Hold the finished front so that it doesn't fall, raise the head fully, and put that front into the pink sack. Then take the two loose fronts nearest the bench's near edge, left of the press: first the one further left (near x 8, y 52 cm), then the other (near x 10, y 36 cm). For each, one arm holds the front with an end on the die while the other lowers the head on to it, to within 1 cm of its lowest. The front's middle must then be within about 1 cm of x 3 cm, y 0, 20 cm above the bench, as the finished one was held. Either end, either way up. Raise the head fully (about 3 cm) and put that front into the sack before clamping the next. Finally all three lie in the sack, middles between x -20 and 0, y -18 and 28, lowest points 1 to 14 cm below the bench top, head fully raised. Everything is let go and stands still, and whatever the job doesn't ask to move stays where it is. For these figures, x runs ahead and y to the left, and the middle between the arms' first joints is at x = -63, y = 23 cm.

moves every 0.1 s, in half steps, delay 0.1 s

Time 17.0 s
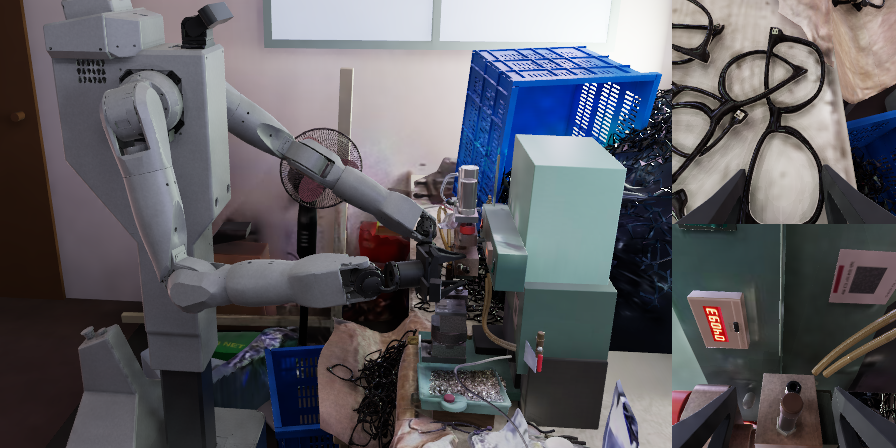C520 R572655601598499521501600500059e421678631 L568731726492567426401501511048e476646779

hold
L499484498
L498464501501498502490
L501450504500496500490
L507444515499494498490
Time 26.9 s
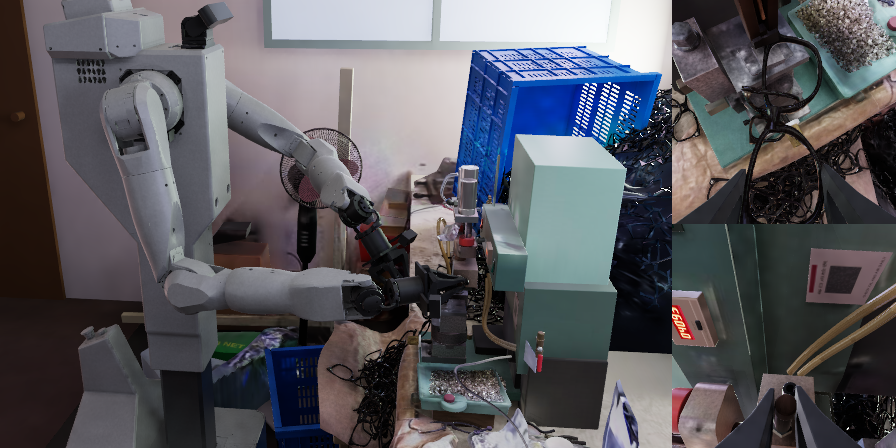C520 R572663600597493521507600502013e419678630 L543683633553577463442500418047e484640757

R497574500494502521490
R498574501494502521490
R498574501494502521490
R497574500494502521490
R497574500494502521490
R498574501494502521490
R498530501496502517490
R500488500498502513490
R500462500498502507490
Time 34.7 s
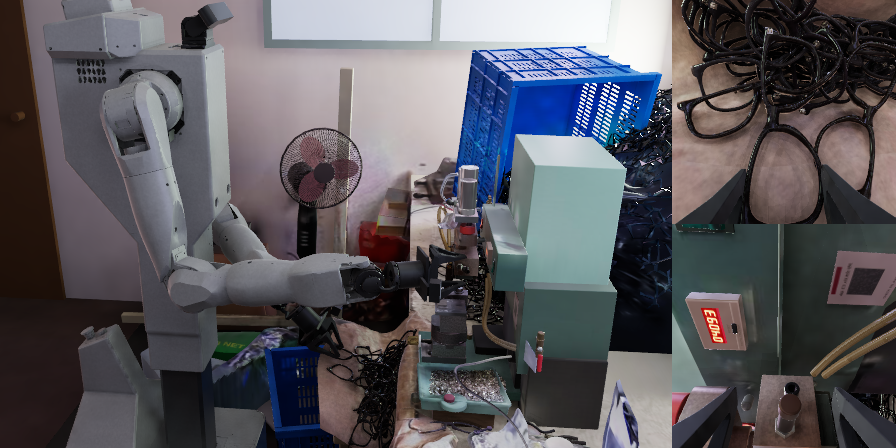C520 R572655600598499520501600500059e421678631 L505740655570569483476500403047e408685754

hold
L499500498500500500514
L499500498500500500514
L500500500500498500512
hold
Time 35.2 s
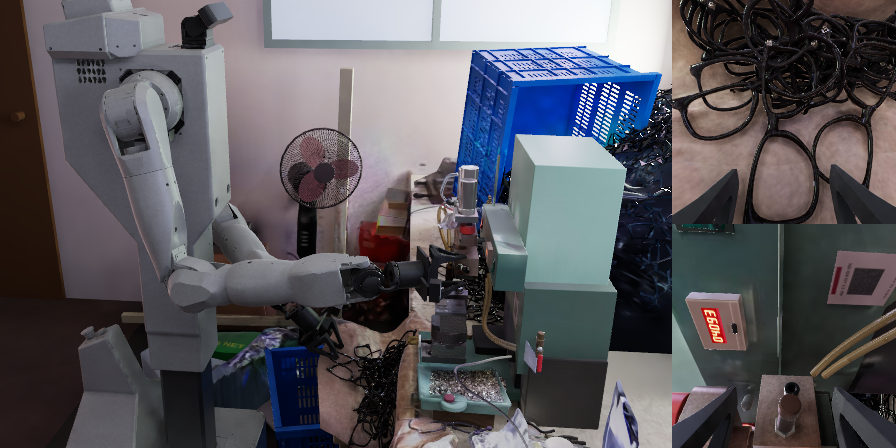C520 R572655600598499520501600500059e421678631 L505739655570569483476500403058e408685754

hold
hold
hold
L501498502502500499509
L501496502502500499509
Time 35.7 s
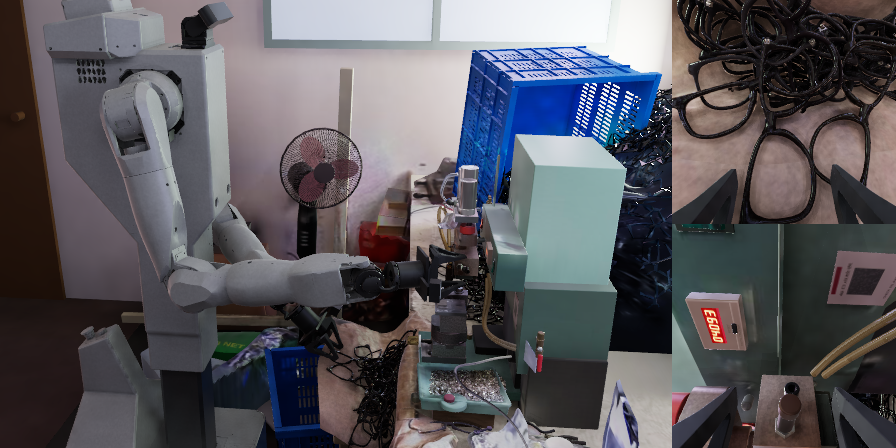C520 R572655600598499520501600500059e421678631 L504740655570569483476500403061e408685754

L501496502500500500505e492500496
Le492500496
hold
L496500495
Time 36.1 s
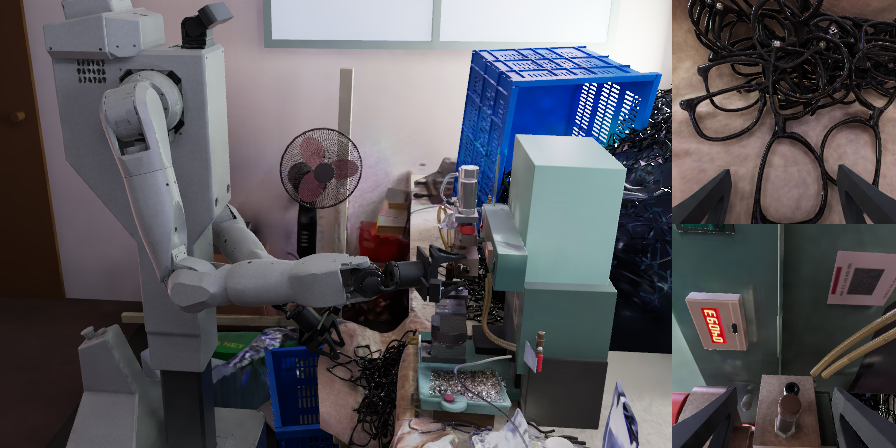C520 R572655600598499520501600500059e421678631 L505740656570569484477501403067e407685754

L496498495
L497498497
hold
L494474502500510500500
L491448508500518500500
L507440523496532501500e506498566
L521456540495542504500e528492589
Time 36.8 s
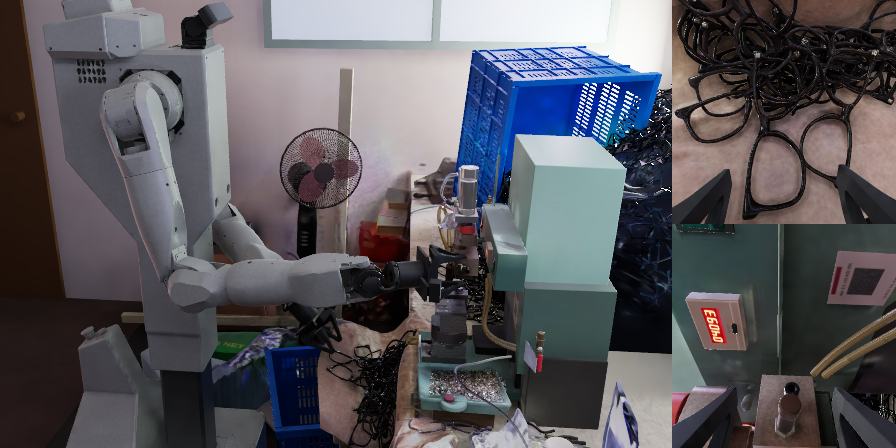C520 R572655600598499520501600500059e421678631 L502733653567570475466499406067e408684758

L542478559495544504500
L550496560495548504500
L566500562494548505500
L573500564494548505500
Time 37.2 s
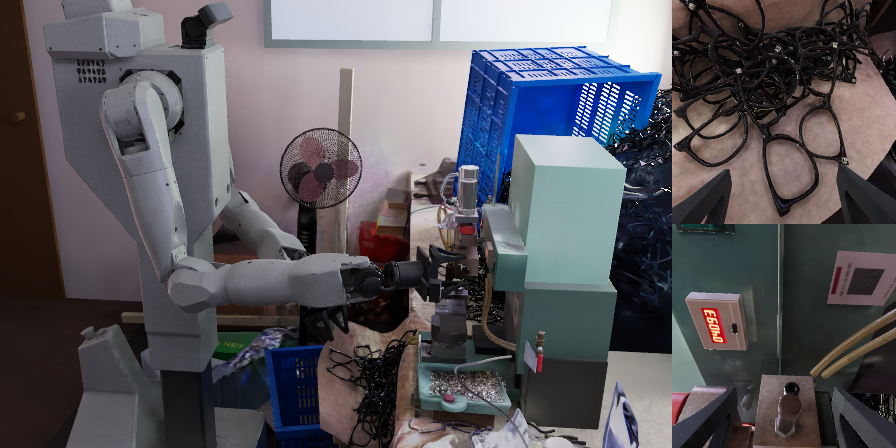C520 R572655600598499520501600500059e421678631 L506729659549570449437489423067e418681776

L574506566495548504500
L571506563493550504500e613432569
L566506554492552506500e608434548
L565508550492554506500e604438525
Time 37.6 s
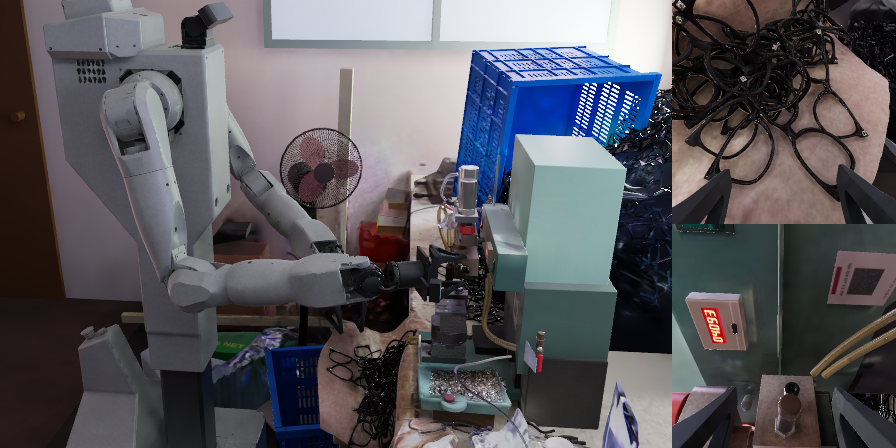C520 R572655600598499520501600500059e421678631 L513731666523568431416479451067e438671789

L557510536495552507500e602444497
L548512523496550508500e594452475
L536510509498538507500e571466466
L530504495498522501500
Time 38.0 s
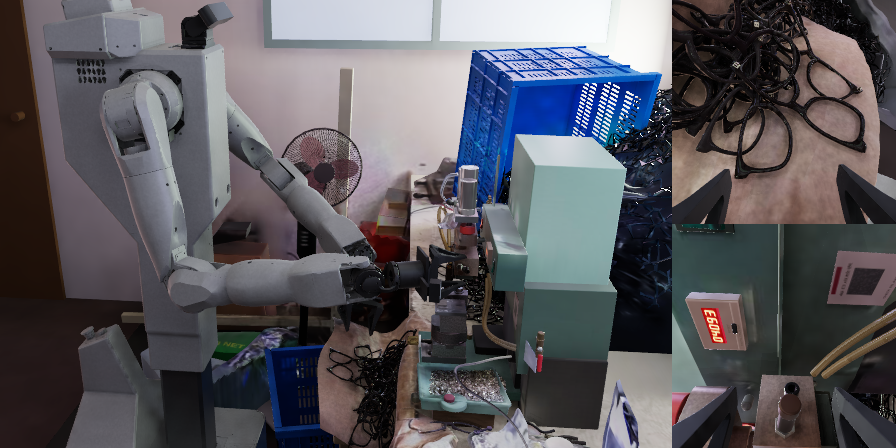C520 R572655600598499520501600500059e421678631 L519735673493566425406470482067e453662790

L515496487497514500500
L501502489498510501500
L500506497
L507502502
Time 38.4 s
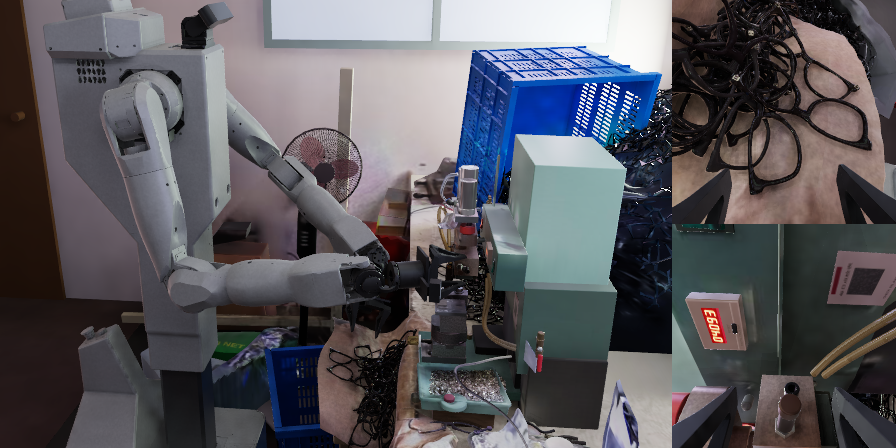C520 R572655600598499520501600500059e421678631 L521734670485565425405469492067e459660785

L504498502
L505498503
L504498502
L504498502
L504500502
L503500503
hold
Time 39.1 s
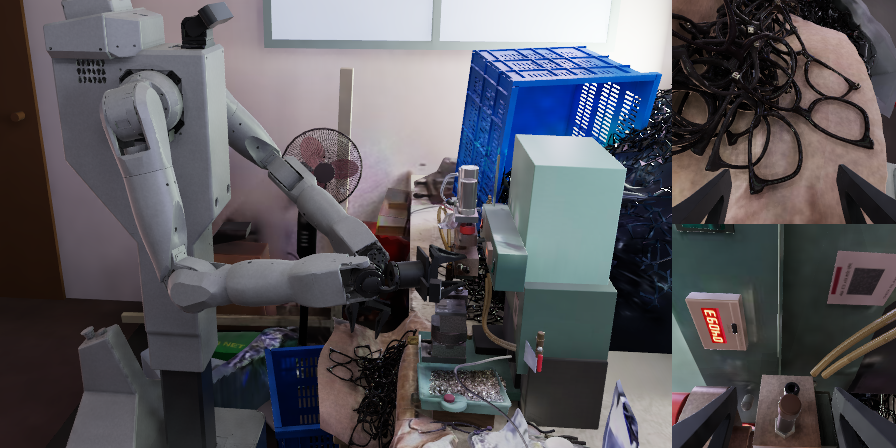C520 R572655600598499520501600500059e421678631 L521735671485565425405469492067e459660784

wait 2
L498506494499498493500
L494512490500494484500
L489522483501490476500
L473528481501490473500
L476536481501494486500
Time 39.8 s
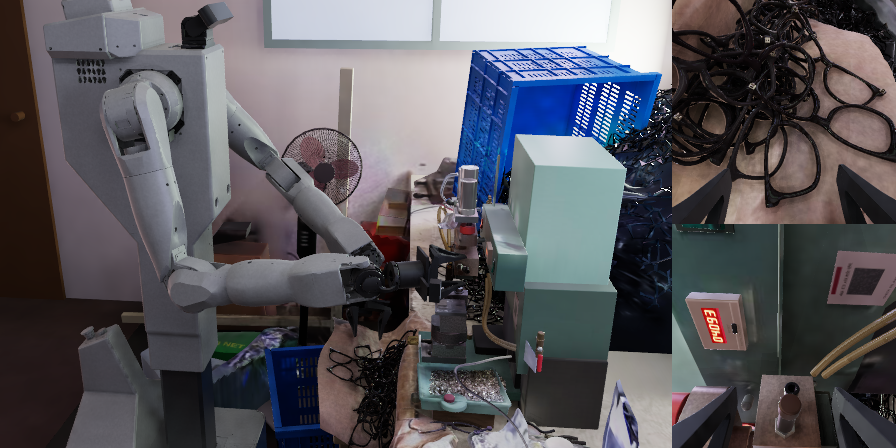C520 R572655600598499520501600500059e421678631 L523736668499567425402483487067e457662785

L485534476
L500528479
L507512474
L504510483499500498495
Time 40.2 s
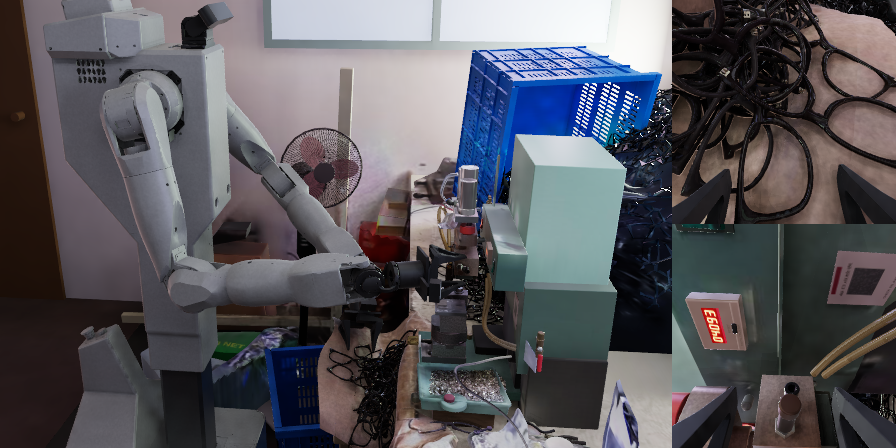C520 R572655600598499520501600500059e421678631 L519744665501567426402486485067e454665782

L504510492499500498495
L503510497500500500493
L502510499
L502510499500500500495
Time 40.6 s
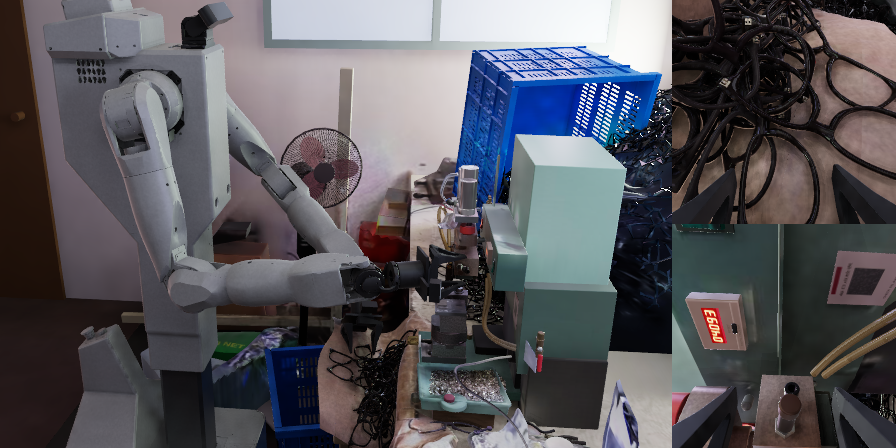C520 R572655600598499520501600500059e421678631 L520745663502566425402486486060e454665780

L500512500
L500512503502498499473
L498510504503498500474
L498508504503500500485
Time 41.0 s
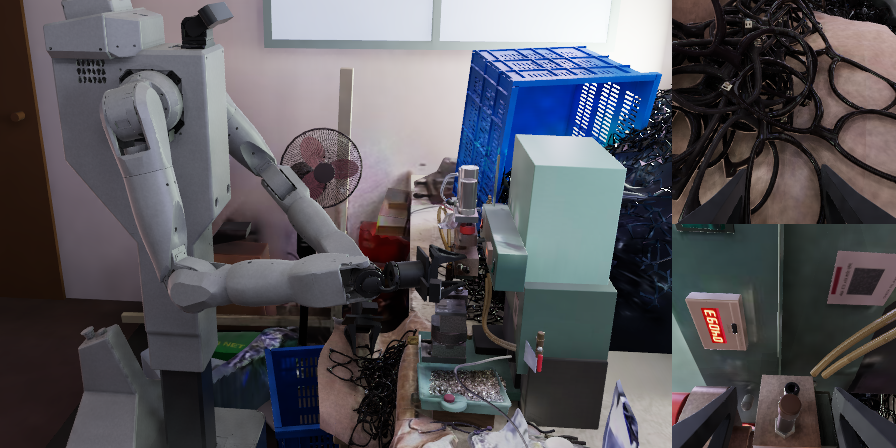C520 R572655600598499520501600500059e421678631 L520745662502565424402487486046e454665779

L500504503503500500485
L498506504503500500485
L497508503
L497506503
L500504503
L500504503
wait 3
L500486506
L498470510499498498490
L496458511
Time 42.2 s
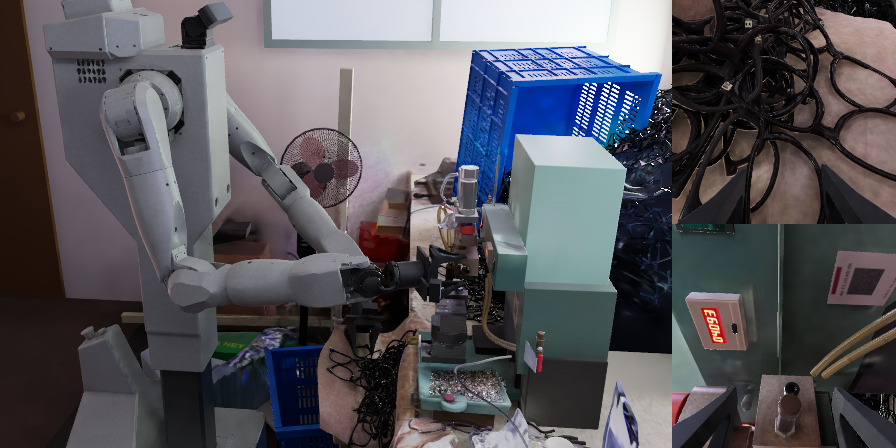C520 R572655600598499520501600500059e421678631 L520745663503567426402488485046e454665780

L492454512494500500490
L491442511493498498490
L489434512495496497490
L479430515495494497490
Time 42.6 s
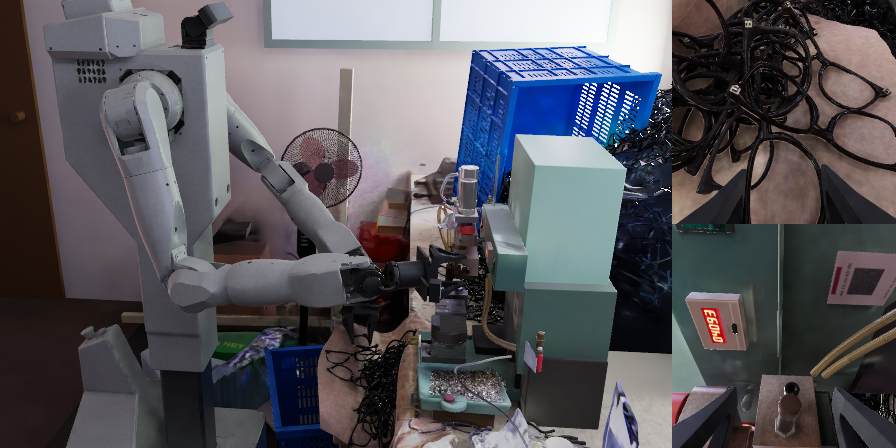C520 R572655600598499520501600500059e421678631 L519737666505567426402490484046e453664787

L474426519495492494490
L471424519496490495490
L470426517496490495490e461500546
L479420510496488495490e463504534
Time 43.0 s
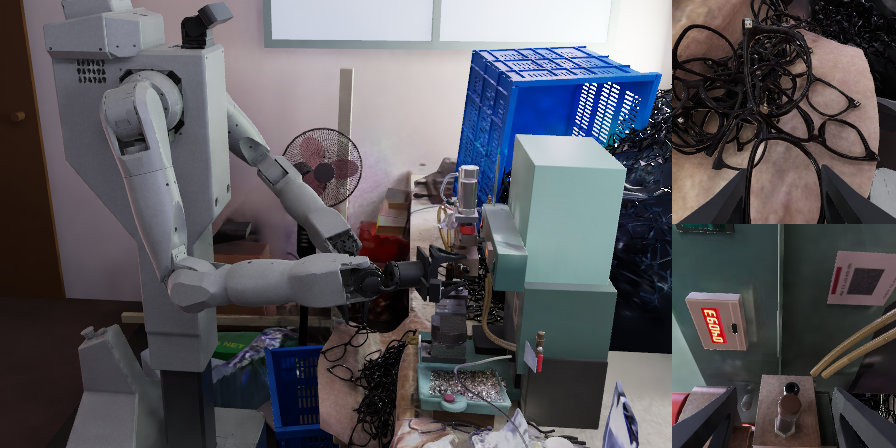C520 R572655600598499520501600500059e421678631 L515724670513567427403494477046e448662797

L481418505499486496490
L487416498500484497490
L496412493500480497490
L502422490500482497490
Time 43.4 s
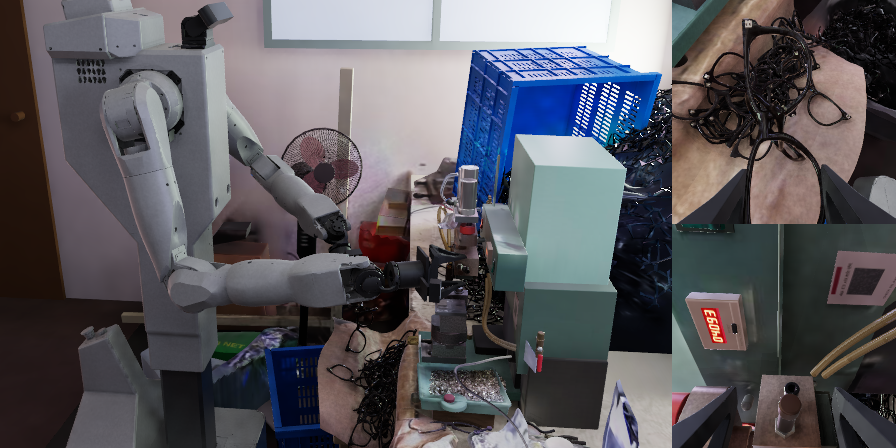C520 R572655600598499520501600500059e421678631 L514709672525568431406499465046e443663801

L496436485500488500490
L493452482498492501490
L492462481496496501490
L495474488e507496502
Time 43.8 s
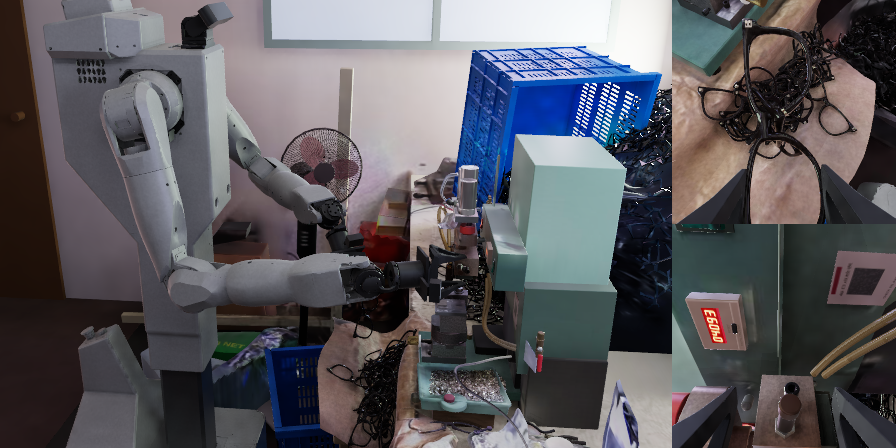C520 R572655600598499520501600500059e421678631 L515700672532570436410502456046e442665800

L496484493e508494506
L498488494
L502486496
L502484496
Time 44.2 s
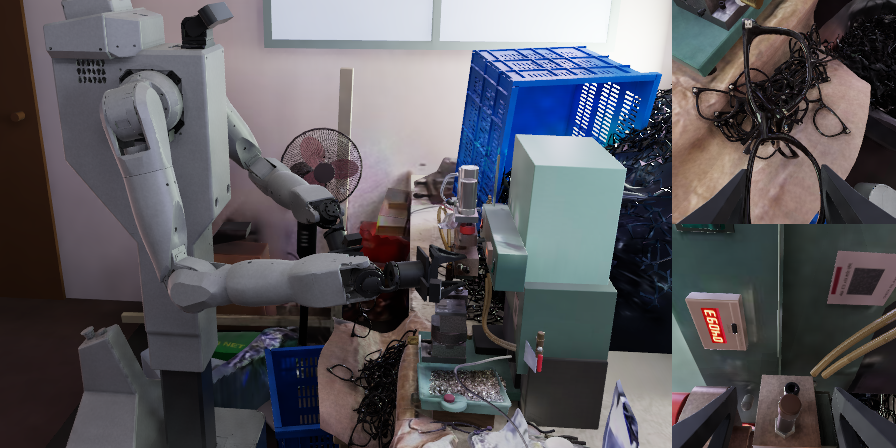C520 R572655600598499520501600500059e421678631 L514699671532570437410501456046e442665799

L502484496
L502488496
L500494497
hold
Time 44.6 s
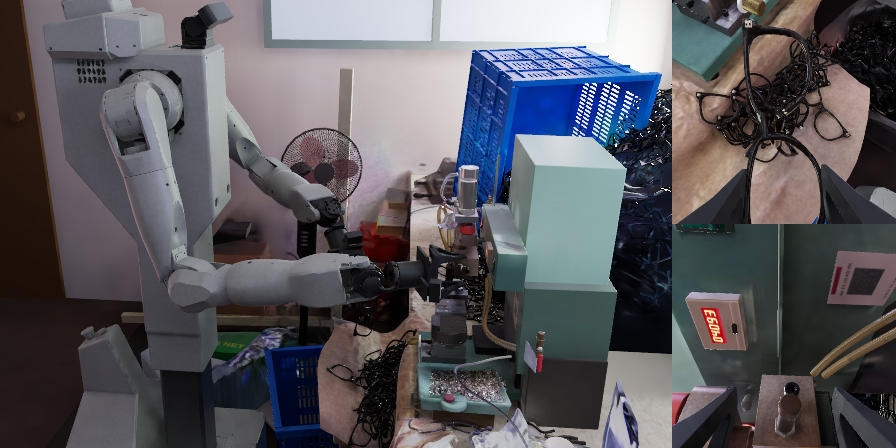C520 R572655600598499520501600500059e421678631 L514698670532569436410501456046e442664799

hold
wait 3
L510486484505492503490
L520474468511484507490
L525456440512480511490
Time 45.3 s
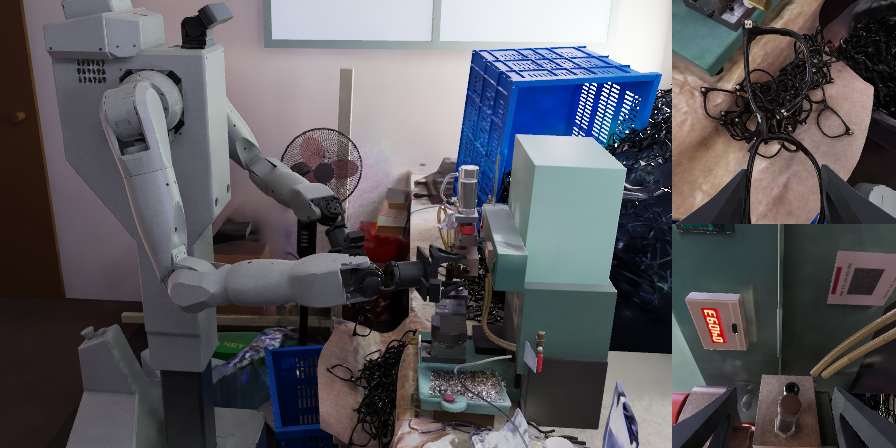C520 R572655600598499520501600500059e421678631 L515698671533571438411500454046e442665799

L518450422512480514490e619450439
L532444429520476514490e650420439
L558432435526468512490e661404422
L563426426527466514490e658404398
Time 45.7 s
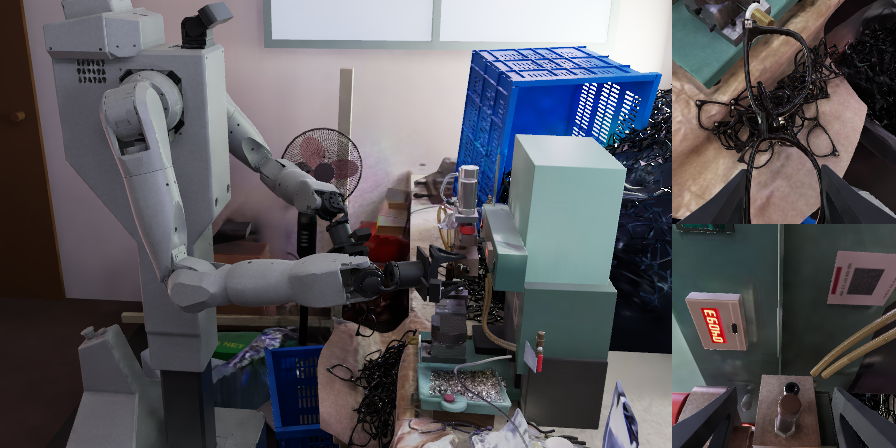C520 R572655600598499520501600500059e421678631 L518691661535577446418496442046e454662787

L556424411529468515490e643412374
L555432407526468515490e622420366
L558436407522470510490e627394377
L557444413515476506490e628370400
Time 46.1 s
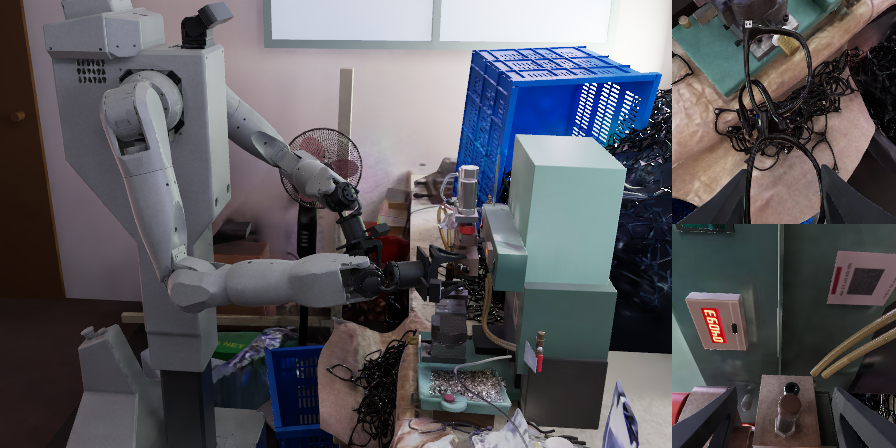C520 R572655600598499520501600500059e421678631 L526683652536584460429497430046e471652776

L558456423513478502490e619358415
L562468437510478499490e599372425
L564472443507480496490e581388429
L558474451505484493490e565404440
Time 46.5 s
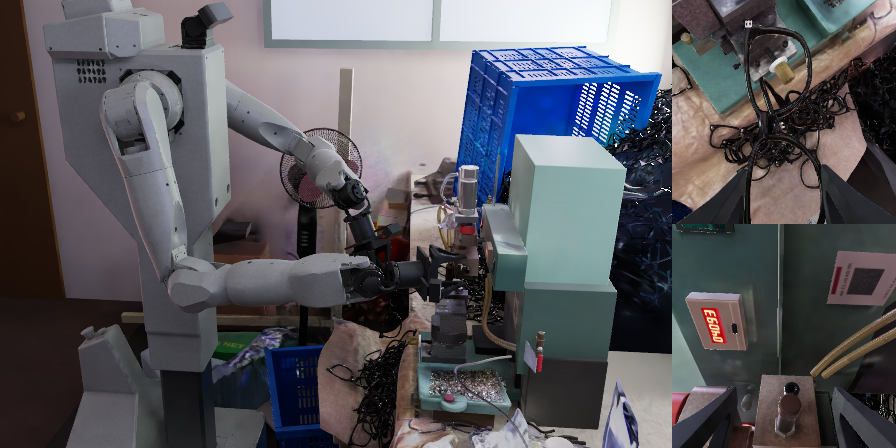C520 R572655600598499520501600500059e421678631 L531680642536587466435498424046e484639766

L546476459502488493490e548422452
L529480476500494494490e526454472
L514488491
hold
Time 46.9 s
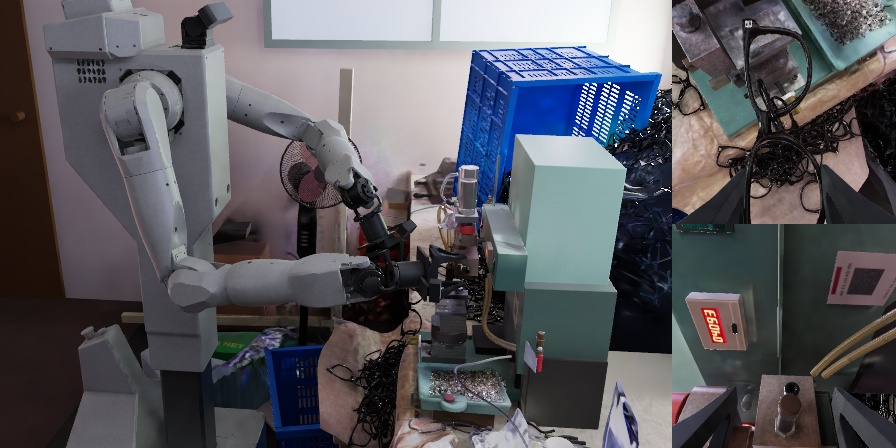C520 R572655600598499520501600500059e421678631 L538675636542586469440500420046e492626758

L496510501
L496508501
L497506500
hold
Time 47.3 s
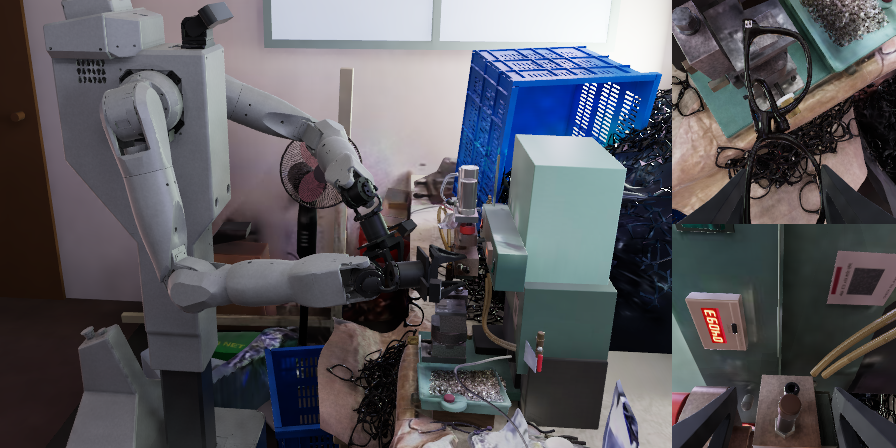C520 R572655600598499520501600500059e421678631 L538676636541586469440500420046e492626758

hold
hold
hold
hold
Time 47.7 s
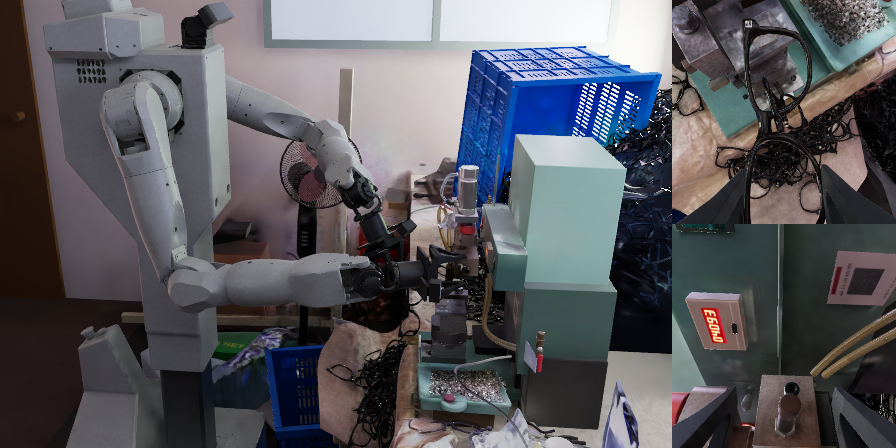C520 R572655600598499520501600500059e421678631 L538676636541586469440500420046e492627758

hold
hold
hold
hold
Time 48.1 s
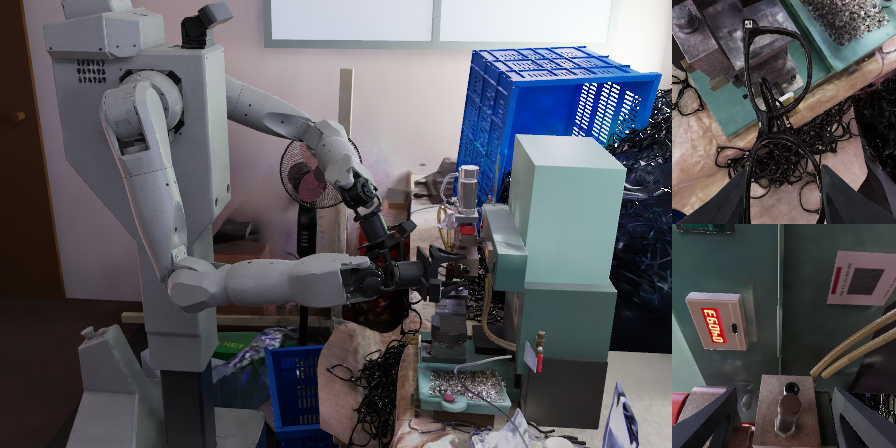C520 R572655600598499520501600500059e421678631 L538676636541586469440500420046e492627758

hold
hold
hold
hold
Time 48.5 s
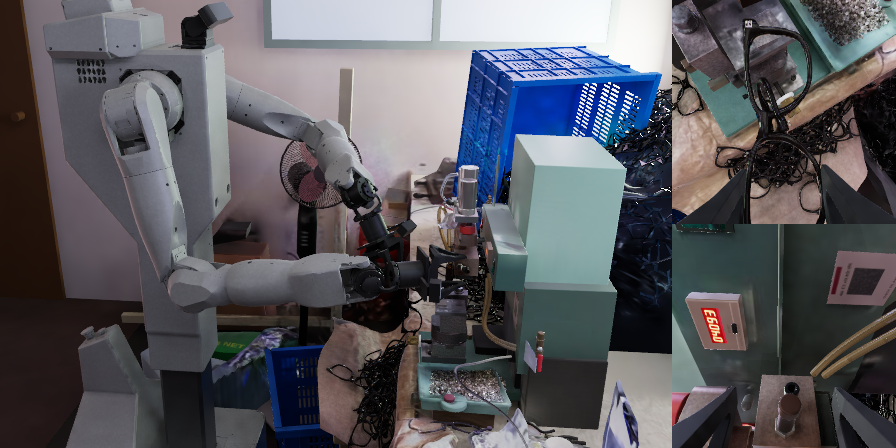C520 R572655600598499520501600500059e421678631 L538676636541586469440500420046e492627758

hold
hold
hold
hold
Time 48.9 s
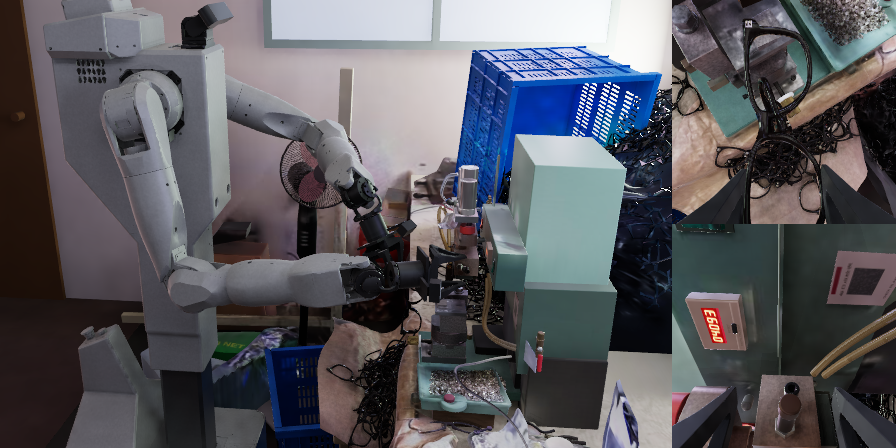C520 R572655600598499520501600500059e421678631 L538676636541586469440500420046e492627758

L508508491
L516516484499500498490
R500500500500500500492 L517520483e514472483
R500500500500500500492 L510518481e517466483
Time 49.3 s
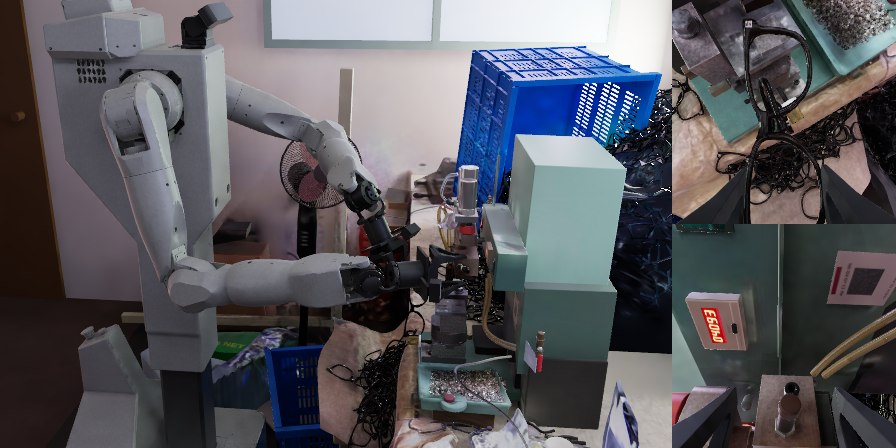C520 R572655600598499520501600500058e421678631 L540679635541586469440500420046e492626757

R500502500500500500487 L514506486500500497490
R500502500500500500492 L524490485496498495490
R500502500500500500487 L515502490
R500502500500500500492 L511510491
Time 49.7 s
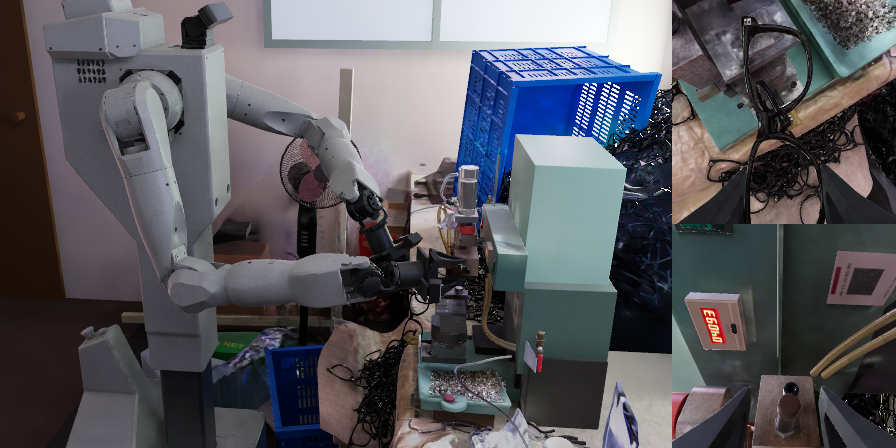C520 R572656600598499520501600500041e421678631 L542683633542585469440500420046e494623754

L506504492
L500500494e503490495
L499498496e505490496
L500496497
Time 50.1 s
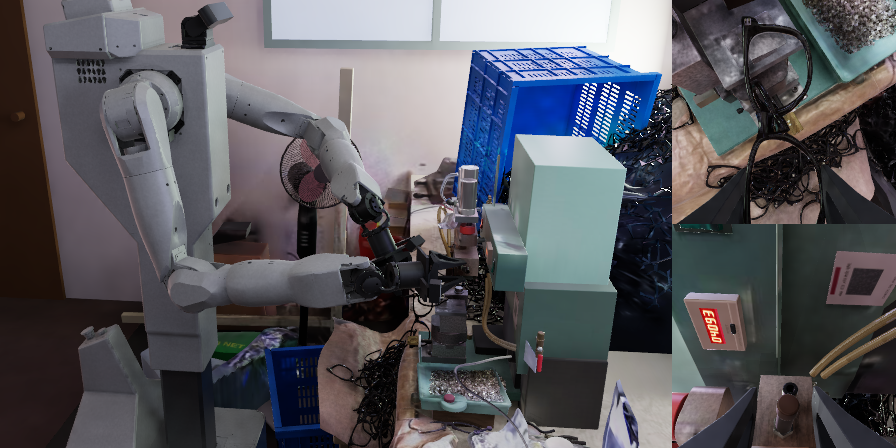C520 R572656600598499520501600500034e421678631 L543684632542585469441500420046e494623753

L500492497
L500494497
L500494497
L500496497
hold
